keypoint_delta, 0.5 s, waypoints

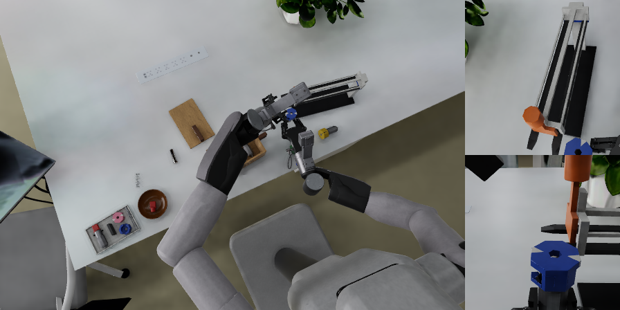R 208 1038 366, -25 17 95, 97 0 26, 25. L 151 905 365, 44 73 52, 54 25 -81, 47. Camera 1120, 0 98 22, 100 0 0

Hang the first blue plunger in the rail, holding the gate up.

R500500500513500503487500497 L507501508517477517495511491
